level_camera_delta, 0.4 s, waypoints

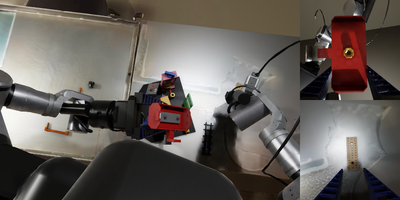R 373 922 239, 23 87 44, 92 -5 -40, 47. L 37 622 109, 95 -30 -10, 7 -11 99, 70. Camera 973, 0 97 25, 100 0 0

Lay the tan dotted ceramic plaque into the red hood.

R504509504501501502501 L500499501500500499460
